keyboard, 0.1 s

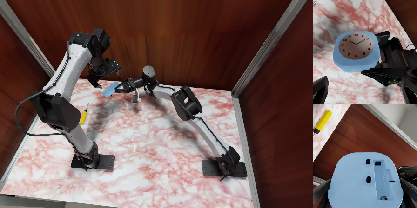R -205 696 536, -89 -6 -45, 31 -81 -49, 89. L -221 597 519, 7 98 18, 74 -17 66, 98. Camera 849, 0 84 54, 100 0 0

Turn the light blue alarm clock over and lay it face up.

R> x7
